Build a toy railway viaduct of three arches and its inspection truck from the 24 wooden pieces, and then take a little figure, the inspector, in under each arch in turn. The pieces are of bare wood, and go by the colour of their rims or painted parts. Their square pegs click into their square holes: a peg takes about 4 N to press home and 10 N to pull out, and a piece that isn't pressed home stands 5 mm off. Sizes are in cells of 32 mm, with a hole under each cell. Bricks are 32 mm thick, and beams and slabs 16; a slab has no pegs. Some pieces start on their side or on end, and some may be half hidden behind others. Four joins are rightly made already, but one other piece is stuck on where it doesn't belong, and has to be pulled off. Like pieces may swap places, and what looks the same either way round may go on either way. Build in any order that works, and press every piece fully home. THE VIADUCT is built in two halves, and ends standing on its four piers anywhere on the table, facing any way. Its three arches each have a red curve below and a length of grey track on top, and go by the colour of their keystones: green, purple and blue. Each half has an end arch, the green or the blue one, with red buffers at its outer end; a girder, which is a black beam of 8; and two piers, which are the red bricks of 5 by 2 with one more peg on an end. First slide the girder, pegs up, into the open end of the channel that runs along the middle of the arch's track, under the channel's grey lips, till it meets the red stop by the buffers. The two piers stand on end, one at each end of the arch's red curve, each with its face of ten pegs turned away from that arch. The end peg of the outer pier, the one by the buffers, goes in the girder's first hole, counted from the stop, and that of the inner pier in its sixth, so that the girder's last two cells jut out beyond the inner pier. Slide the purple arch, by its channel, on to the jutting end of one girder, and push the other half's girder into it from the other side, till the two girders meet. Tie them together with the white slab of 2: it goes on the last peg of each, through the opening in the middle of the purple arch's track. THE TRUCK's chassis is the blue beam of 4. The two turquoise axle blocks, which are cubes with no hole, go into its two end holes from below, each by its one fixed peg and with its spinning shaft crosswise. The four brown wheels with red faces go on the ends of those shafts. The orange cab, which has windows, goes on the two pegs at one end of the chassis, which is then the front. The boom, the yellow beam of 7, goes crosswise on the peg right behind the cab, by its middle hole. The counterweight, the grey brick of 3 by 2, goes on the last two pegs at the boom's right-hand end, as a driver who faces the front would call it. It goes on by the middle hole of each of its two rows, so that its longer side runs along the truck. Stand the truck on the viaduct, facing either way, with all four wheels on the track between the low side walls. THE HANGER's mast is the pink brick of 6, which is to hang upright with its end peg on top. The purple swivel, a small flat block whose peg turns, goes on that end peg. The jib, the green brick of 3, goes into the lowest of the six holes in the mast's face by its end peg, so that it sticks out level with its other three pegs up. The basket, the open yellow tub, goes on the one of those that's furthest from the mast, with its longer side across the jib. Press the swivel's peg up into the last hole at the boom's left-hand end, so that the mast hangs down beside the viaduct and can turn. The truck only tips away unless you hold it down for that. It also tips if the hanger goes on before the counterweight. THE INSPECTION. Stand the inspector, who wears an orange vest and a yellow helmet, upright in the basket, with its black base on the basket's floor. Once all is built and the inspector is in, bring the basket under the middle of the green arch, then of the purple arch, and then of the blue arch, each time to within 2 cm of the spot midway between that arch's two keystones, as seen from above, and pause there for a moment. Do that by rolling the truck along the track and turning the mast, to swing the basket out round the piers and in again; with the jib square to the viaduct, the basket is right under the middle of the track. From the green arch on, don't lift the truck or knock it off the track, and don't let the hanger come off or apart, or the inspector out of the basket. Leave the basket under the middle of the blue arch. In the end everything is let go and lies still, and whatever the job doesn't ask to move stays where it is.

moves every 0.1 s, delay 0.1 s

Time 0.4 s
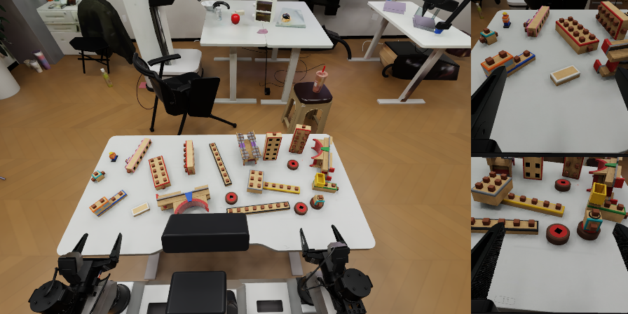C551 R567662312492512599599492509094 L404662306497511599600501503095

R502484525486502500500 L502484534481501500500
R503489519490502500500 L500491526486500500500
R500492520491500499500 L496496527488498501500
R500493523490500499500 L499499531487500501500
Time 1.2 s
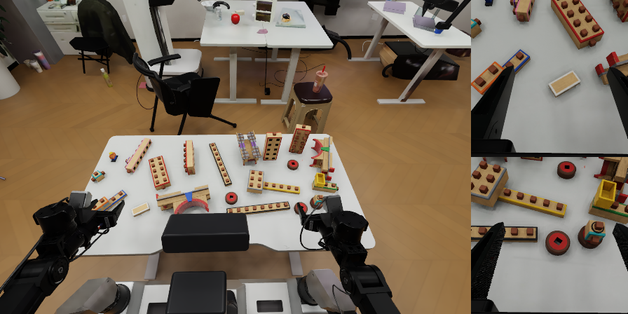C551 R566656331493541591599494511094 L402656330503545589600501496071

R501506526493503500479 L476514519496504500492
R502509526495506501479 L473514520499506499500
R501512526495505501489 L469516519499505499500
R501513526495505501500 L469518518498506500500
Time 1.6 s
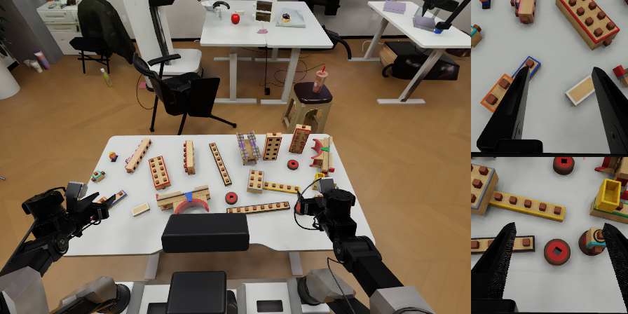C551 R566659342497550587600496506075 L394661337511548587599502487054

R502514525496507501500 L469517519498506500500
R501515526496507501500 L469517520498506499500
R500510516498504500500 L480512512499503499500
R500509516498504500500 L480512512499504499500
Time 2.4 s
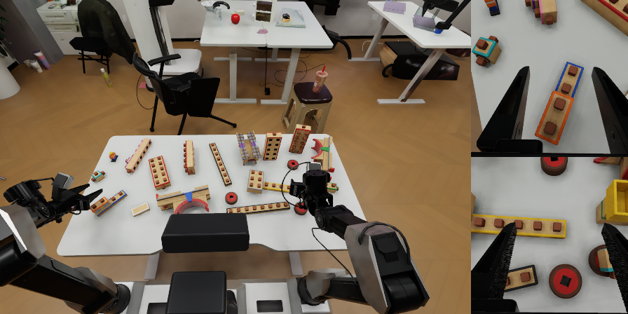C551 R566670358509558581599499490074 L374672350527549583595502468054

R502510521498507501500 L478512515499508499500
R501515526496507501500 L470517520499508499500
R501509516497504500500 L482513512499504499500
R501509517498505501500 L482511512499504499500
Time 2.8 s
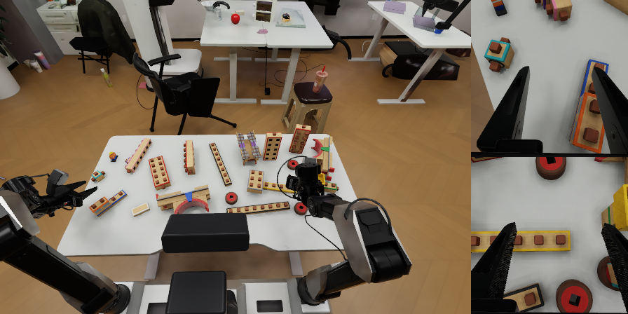C551 R566674366515562577598499482074 L365676355535549580591501459054

R502511522498507501500 L478512515499507500500
R501516526496507501500 L472516518499507499500
R502517528496508501500 L474517518499507498500
R502517531496509501500 L474515518499507499500
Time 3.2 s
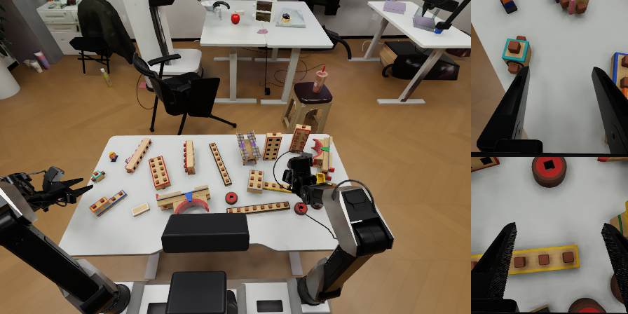C551 R566679374521565573596501472074 L357681361543550576587501450054

R501515525497506501500 L480512514499505499500
R501513521497505501500 L484509511499504499500
R503510519497506501500 L488507509499504500500
R503509519498505500500 L488506509500503500500
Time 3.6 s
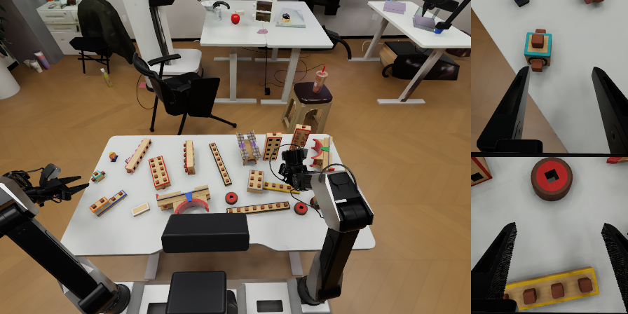C551 R566685383526569568593501464074 L349685366549550572583500444054

R503508515499504500500 L491506506500503499500
R502505510499503500500 L493505504
R503504508 L496505505500501500500
R504503508 L499505506500502500500
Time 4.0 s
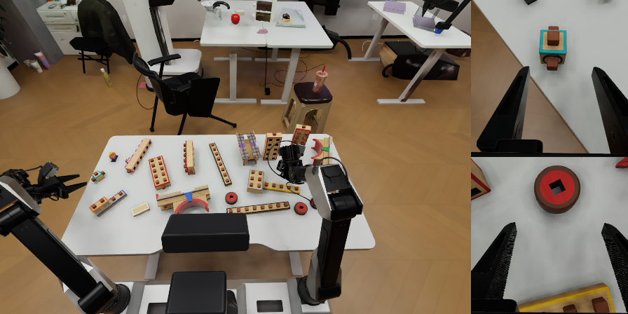C551 R566689388528570565592501460074 L346687368551550570581500441054

R504504507500502500500 L500505506
R504503507 L501506506
R504503507500502500500 L502506506499502499500
R505503506 L501505506
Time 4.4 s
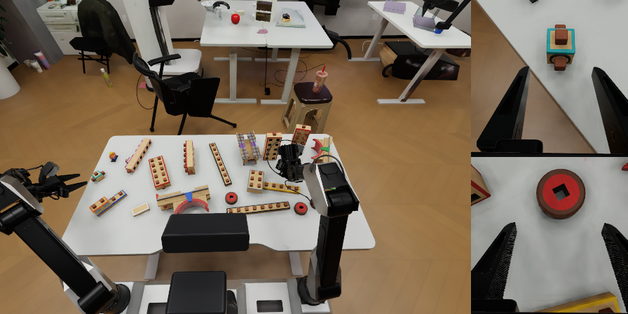C551 R566691390528571565591501459074 L345689370552550569580500440054

R504501504 L501504504
R503500502 L502502501
R503498501 L502500500
R503498501 L503500500
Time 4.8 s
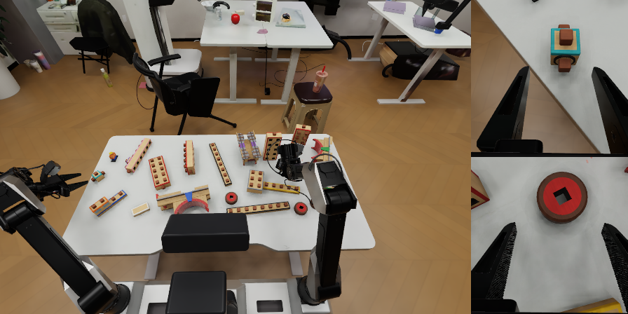C551 R566692391529571564591501458074 L344690371552550569580500439054

R503498501 L502500500
R503498501 L502500500
R503499500
hold
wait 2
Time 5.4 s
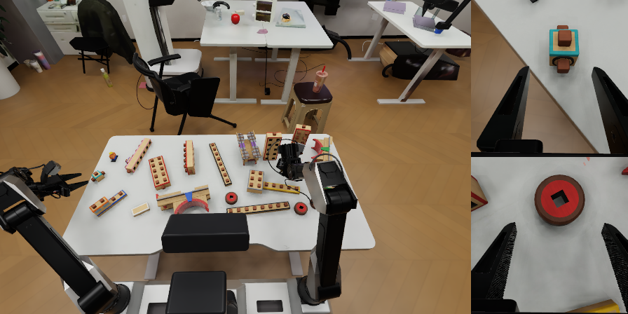C551 R567691392529571564591501457074 L345690371553550569579500439054

hold
R502503504 L505503503501500502500
R504507508499499500500 L509506505502500503500
R507511512 L514509508
R507512513 L513510509501500502500
R505510511 L510509508
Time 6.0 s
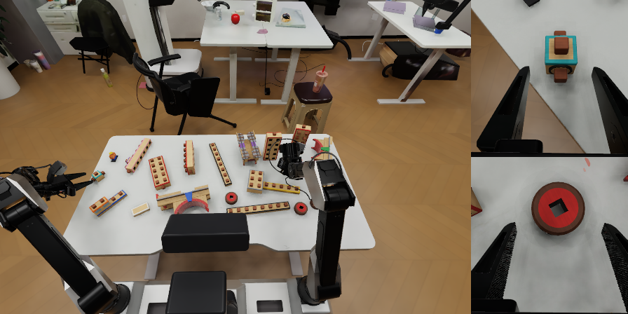C551 R569694395530571564591500458074 L348692374552550570579502439054

R503508508 L508507507
R503507507 L505506507
R502506506 L504505506
R502506506 L503505505
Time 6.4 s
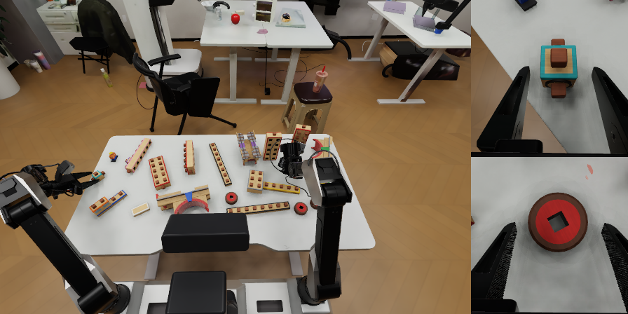C551 R571697397530571564590500457074 L351695377552550570579503439054

R501504505 L502505504
R501504505 L503504504
R501505505 L504505505
R501505505 L503505504
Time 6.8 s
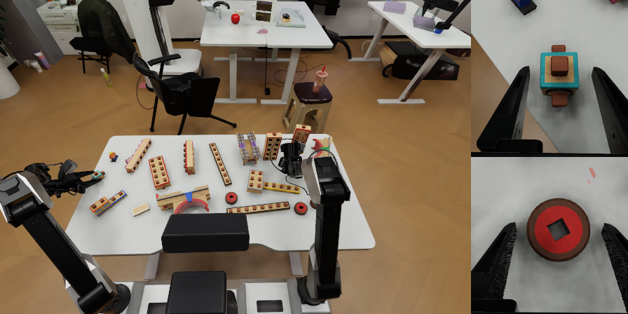C551 R571699399530571564590500457074 L352696379551550570579504439054

R501503503500499500460 L501504502500500501460
R500500502501499500460 L499502500500500500460
R499499501501499500460 L499501500500499500462
R499500500500499500460 L499502500499499500470
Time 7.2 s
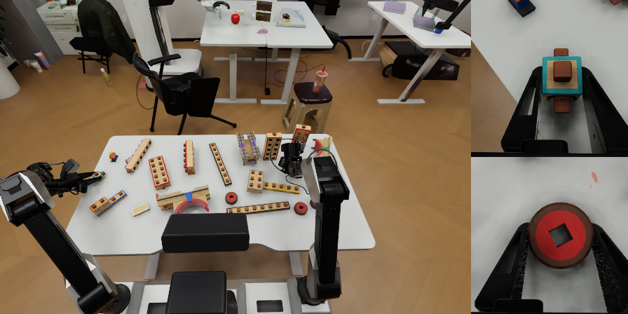C551 R572699400529571564591500458052 L353697380551550570579504439032

R499501500499500500460 L499501500499500500470
R499501500500500500460 L499501500500500501470
hold
hold
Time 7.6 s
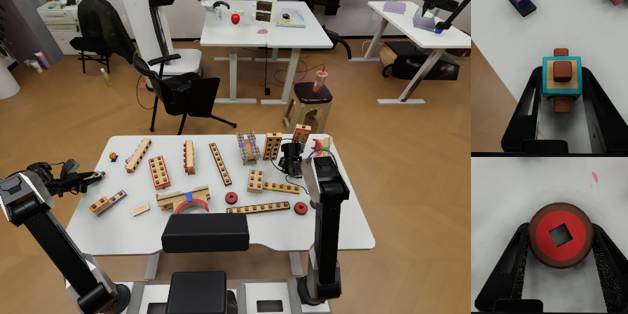C551 R572700400529571564591500458052 L353697380551550570579504439032

hold
hold
R500491500 L500493500
R500482500 L501485500
R490472498499502505490 L511476499502502501490
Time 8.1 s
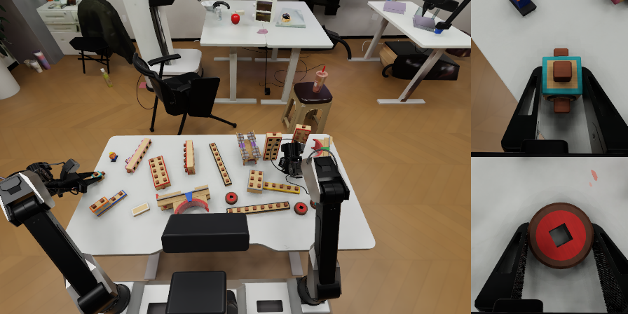C551 R572699400529572563591500458052 L353696379551551569579504439031

R480467496498503510490 L521468499506504501490
R472472495498503512490 L532472497508507502490
R472479495498504512490 L537481496508508502490
R475486494498504510490 L535487495507507501490
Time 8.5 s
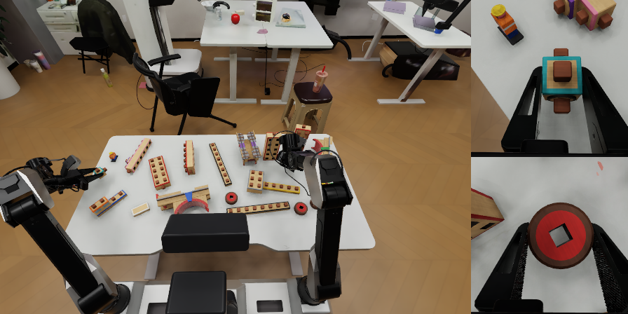C551 R565689397523578558588510453052 L361688379553548570576510435031

R475487494498504511490 L536488495507507501490
R473487492497504512490 L537486494508507501490
R476486494498503511490 L536486494508507501490
R475486494498503511490 L535487494507508502490
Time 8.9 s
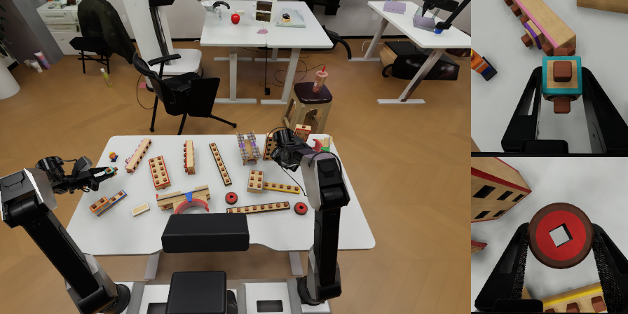C551 R555686393514584552582520446052 L374684377558544569569518430031

R475487492497505511490 L537487494507508502490
R475487493497504510490 L535487495508507501490
R475487493497503511490 L536486494508508501490
R474487493497504512490 L537487493508508501490
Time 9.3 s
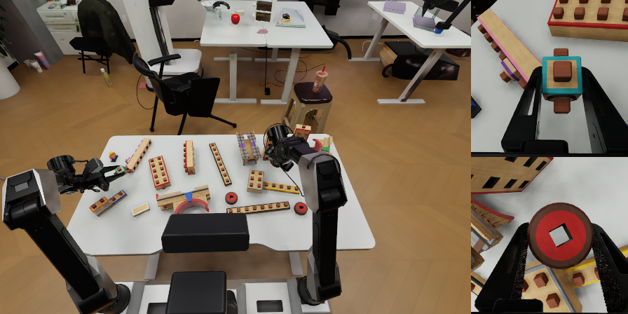C551 R546681389504588547574529439052 L387681376563540567562526426031

R476489493498504511490 L535487494507507501490
R475489493498504511490 L536487494507508501490
R474488491496504511490 L537487494508508502490
R475488492497503510490 L535488494508508502490
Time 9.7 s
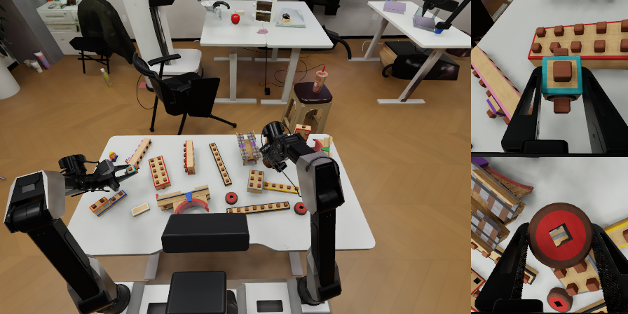C551 R537677385492590542564537432052 L401677375568536564554534423031

R475488493498503511490 L535487493508508501490
R474489491497504512490 L536487493508507501490
R476488492497504511490 L535488493507507502490
R475487492497504511490 L536488493507508502490
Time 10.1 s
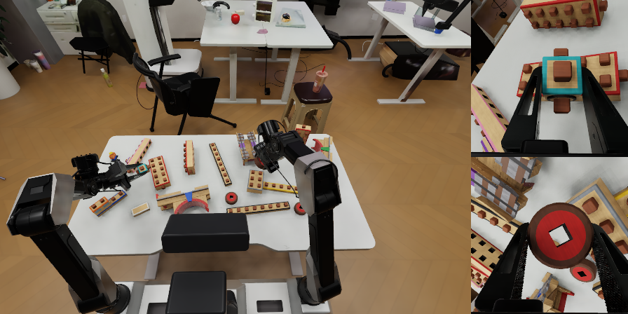C551 R527673382480591538553542426052 L414673373573532561546543422031

R474487492497505512490 L537487493508508501490
R475488492498504511490 L535488493507508501490
R475487491498503511490 L535488493507508502490
R474486491497504512490 L536487493508508502490
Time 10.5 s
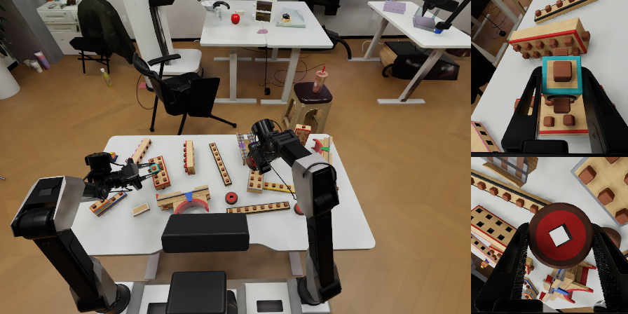C551 R516669377467588534539545420052 L429669371577529556536552423031

R476487492498504511490 L535487492508508501490
R475487493498503511490 L535487492507508501490
R474486491497504512490 L536487493507508501490
R476488491497504511490 L535487493508508501490
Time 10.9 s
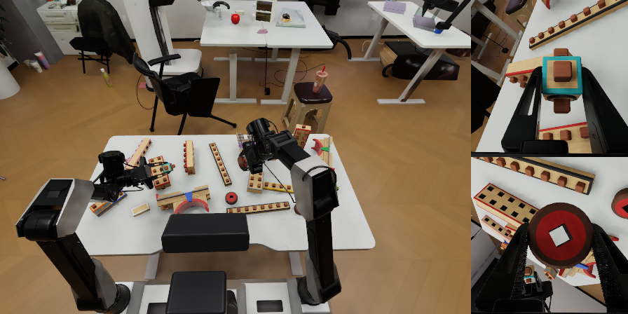C551 R508665374457584532527546415052 L440666370581527552529559424031

R475487491498503511490 L535487493508507501490
R474487490498504512490 L537486493508508501490
R475489490498504511490 L535485492508508501490
R476490490497503510490 L534485493508508501490
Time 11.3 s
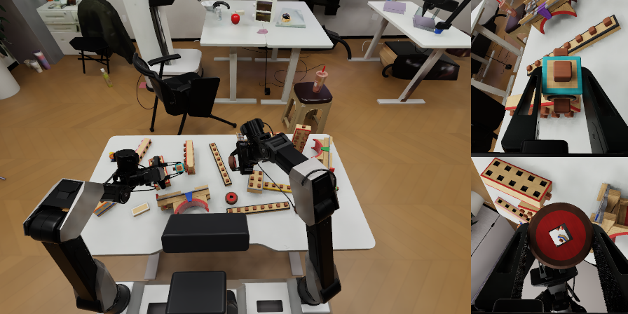C551 R498660371446578531514545412052 L454663368585525546520566427031

R477491492497502509490 L532486494508507501490
R479493494498502507490 L529488494506507501490
R483494495499502506490 L523490495505506501490
R488496496500501504490 L519493496504504500490
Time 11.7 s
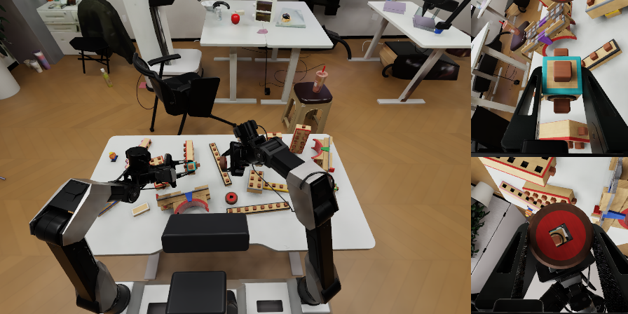C551 R490657368439573530504542409052 L465659366588523542513573432031

R492498497 L515495496503504500490
R493499499 L513495496503504500490
R494499499 L510494498503503500490
R495499500 L509495498
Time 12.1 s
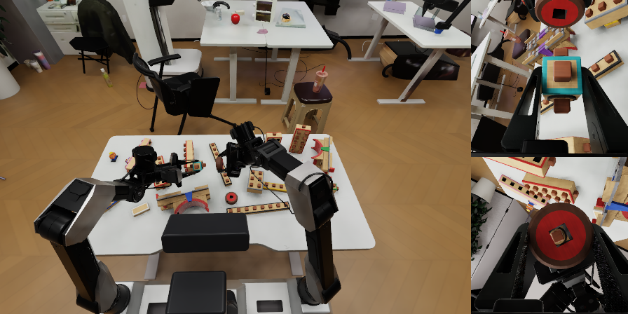C551 R487657367437571530503541409052 L471657366589522539509576435031

R495499500 L509496498502502500490
R494499501 L509496497502503500490
R495500500 L509496497502503500490
R497500500 L506496498
